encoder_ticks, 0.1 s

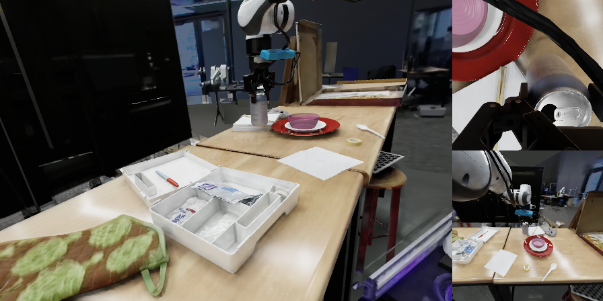R joints 3 19 -2 -96 0 117 -6, 660 9 141, 2 1 -100, -11 99 1, 65. Camera -55 579 286, 82 -46 -35, -52 -85 -10
2080,2264,2021,955,2051,3374,1978,65

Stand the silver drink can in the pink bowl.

2083,2252,2020,955,2045,3351,1982,25
